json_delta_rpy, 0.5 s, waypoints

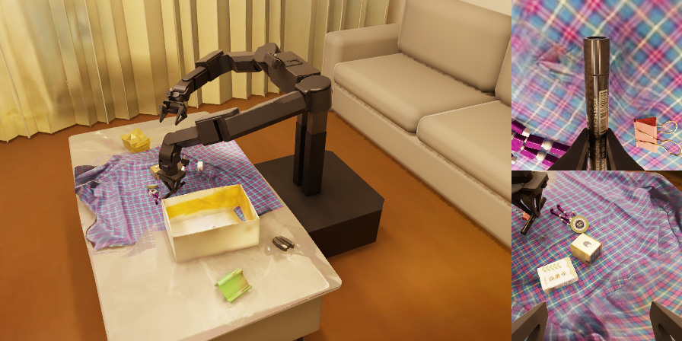R 611 -229 183, 60 62 -50, 72 -70 0, 76. L 695 93 41, 0 1 -100, -58 82 1, 12. Base. Camera 1026 1648 1200, -34 -75 -56, -91 41 0

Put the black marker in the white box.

{"right": {"position": {"x": 0.0, "y": 0.2, "z": 0.0}, "grip": 0.77}, "left": {"position": {"x": 0.7, "y": -4.4, "z": 3.8}, "rotation": {"roll": -0.8, "pitch": -0.1, "yaw": 0.0}, "grip": 0.07}}
